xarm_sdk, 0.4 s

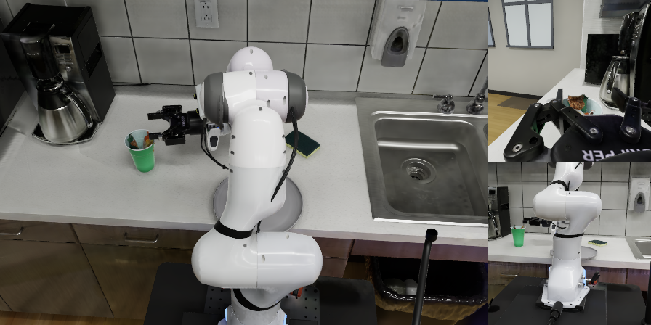R 504 359 162, -26 96 5, 96 26 5, 80. Camera -498 -28 1121, 68 7 -73, 10 -100 0
arm.set_servo_cartesian([504.2, 359.1, 161.6, 41.7, -85.9, -116.4])
arm.set_gripper_position(773)

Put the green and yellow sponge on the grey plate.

arm.set_servo_cartesian([521.2, 286.6, 175.1, 110.9, -74.9, -172.0])
arm.set_gripper_position(850)
